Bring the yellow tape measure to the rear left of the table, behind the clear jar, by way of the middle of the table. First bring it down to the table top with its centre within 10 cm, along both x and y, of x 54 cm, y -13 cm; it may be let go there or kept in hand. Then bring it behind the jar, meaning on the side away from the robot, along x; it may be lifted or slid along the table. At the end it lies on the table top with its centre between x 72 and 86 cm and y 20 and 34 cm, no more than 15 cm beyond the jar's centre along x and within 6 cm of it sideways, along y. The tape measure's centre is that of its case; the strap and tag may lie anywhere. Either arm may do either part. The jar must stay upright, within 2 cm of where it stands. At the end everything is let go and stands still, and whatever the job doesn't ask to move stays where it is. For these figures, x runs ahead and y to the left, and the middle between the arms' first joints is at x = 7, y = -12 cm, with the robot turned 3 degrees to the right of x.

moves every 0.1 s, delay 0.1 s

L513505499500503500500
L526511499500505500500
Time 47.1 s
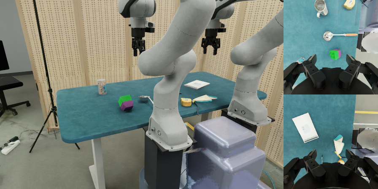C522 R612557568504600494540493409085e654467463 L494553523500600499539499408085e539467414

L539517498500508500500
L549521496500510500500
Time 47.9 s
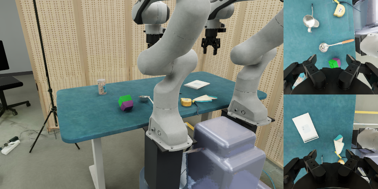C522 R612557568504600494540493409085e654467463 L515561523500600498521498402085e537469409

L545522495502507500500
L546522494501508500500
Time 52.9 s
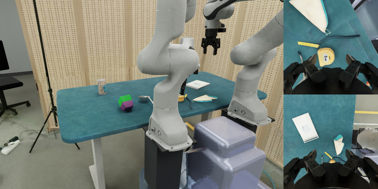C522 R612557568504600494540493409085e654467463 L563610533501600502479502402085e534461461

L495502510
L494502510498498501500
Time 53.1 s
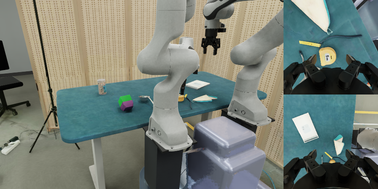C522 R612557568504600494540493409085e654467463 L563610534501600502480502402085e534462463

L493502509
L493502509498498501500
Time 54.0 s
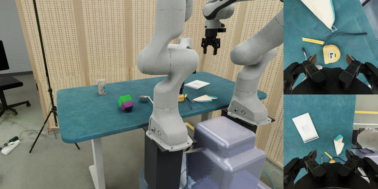C522 R612557568504600494540493409085e654467463 L561610538501600501482502402085e533462466

hold
hold
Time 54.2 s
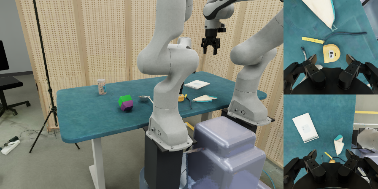C522 R612557568504600494540493409085e654467463 L561610538500600501483501401085e533462466

hold
L502500499
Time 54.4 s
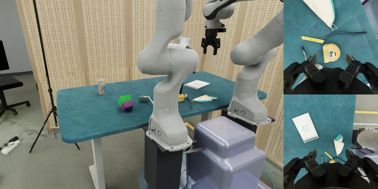C522 R612557568504600494540493409085e654467463 L560610538500600500483500401085e533462466

L502500499
hold
hold
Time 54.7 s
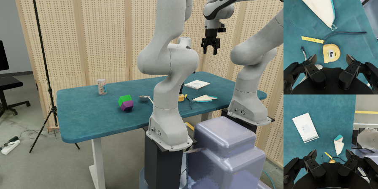C522 R612557568504600494540493409085e654467463 L561610538500600500483500402085e533462466

hold
hold
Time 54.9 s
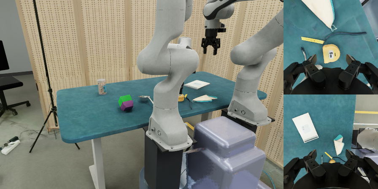C522 R612557568504600494540493409085e654467463 L561610538500600500482500402085e533462466

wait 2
L500510499500497500500
L500520498500494500500
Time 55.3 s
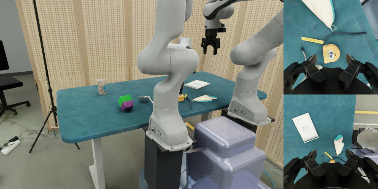C522 R612557568504600494540493409085e654467463 L561610538500600500483500402085e533462467

L501528499500494499500
L502533500501494498500
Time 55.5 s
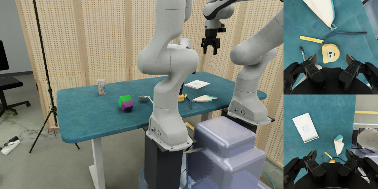C522 R612557568504600494540493409085e654467463 L560612537499600499485499401085e533463468

L504531500501496498500
L505527501501497498500
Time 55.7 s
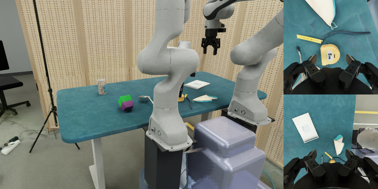C522 R612557568504600494540493409085e654467463 L560617537499600499487499401085e532464473

L506518502501498498500
L506510504
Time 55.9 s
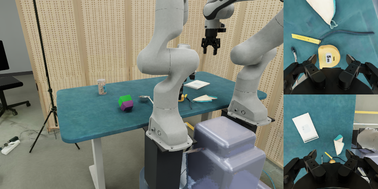C522 R612557568504600494540493409085e654467463 L559621536499600499487499401085e532466477

L506504504
L505501505
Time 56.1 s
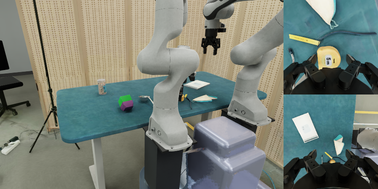C522 R612557568504600494540493409085e654467463 L560622536499600498488498401085e532467480

L504500504502499498460
L504500503502499498460
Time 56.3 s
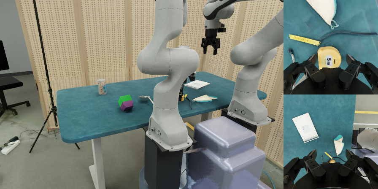C522 R612557568504600494540493409085e654467463 L560622537499600498488498401083e532467480

L503500502501499499460
L502501500501499499460
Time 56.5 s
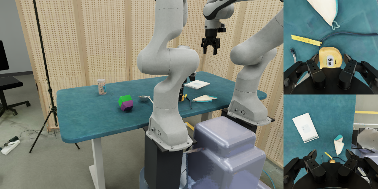C522 R612557568504600494540493409085e654467463 L561622537500600499488499401067e532467480

L501501500500499500460
L501501499500500500460
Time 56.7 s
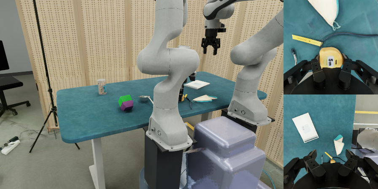C522 R612557568504600494540493409085e654467463 L561622537500600500489500401055e532467480

L501491499500500500460
L500481499500500500460
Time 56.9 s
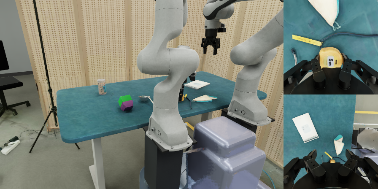C522 R612557568504600494540493409085e654467463 L561622537500600500489500401055e532467480

L499465499
L495450499
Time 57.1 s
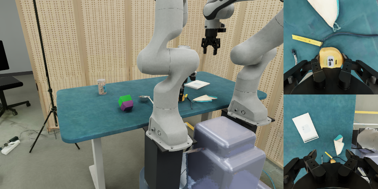C522 R612557568504600494540493409085e654467463 L562622537501600500490500401055e532467479

L486439497
L480434495
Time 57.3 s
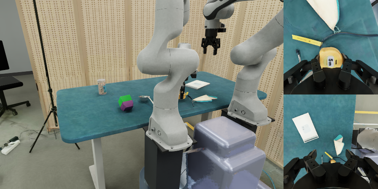C522 R612557568504600494540493409085e654467463 L563617538502600499491500400055e532465474

L475439492
L474447488
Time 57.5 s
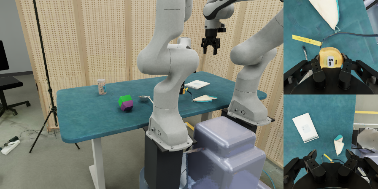C522 R612557568504600494540493409085e654467463 L561609539501600500491500400055e533462466

L479464487
L484478487
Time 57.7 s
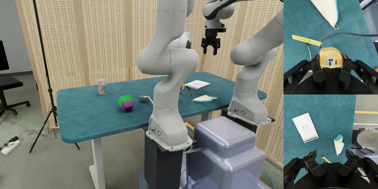C522 R612557568504600494540493409085e654467463 L559602539500600501490501400055e534461457

L489488488
L493493489
